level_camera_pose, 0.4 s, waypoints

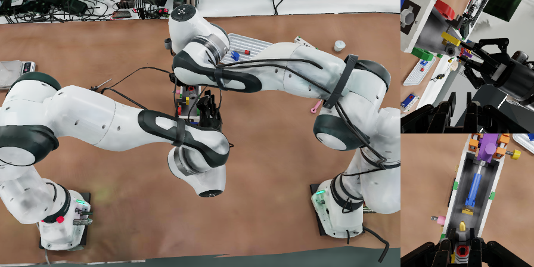R -34 941 639, 2 100 2, 97 -2 24, 26. L 34 882 560, 1 13 99, -50 -86 11, 22. Camera 1221, 0 90 43, 100 0 0
R491735410502600502597498524026 L509720390501513599450414511022

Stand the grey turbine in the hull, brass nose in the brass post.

R492742409500600501597500524000 L509720390500513599450414511023
